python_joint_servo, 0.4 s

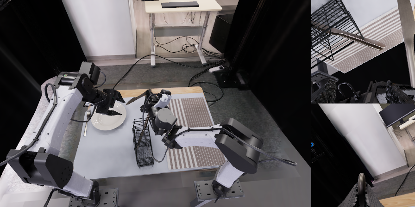R joints 52 94 47 59 38 28, 360 10 299, 96 22 17, 28 -78 -56, 7. L joints -11 89 97 -79 31 -81, 295 133 283, 17 -55 -81, 86 -31 40, 54. Camera -125 11 815, 63 -4 -78, -8 -100 -1
right.servo_j([0.907, 1.647, 0.817, 1.036, 0.659, 0.481])
right.gripper.move(0.007)
left.servo_j([-0.200, 1.546, 1.694, -1.382, 0.541, -1.420])
left.gripper.move(0.054)

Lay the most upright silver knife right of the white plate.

right.servo_j([0.932, 1.696, 0.870, 1.148, 0.817, 0.502])
right.gripper.move(0.000)
left.servo_j([-0.257, 1.732, 1.925, -1.309, 0.579, -1.646])
left.gripper.move(0.055)
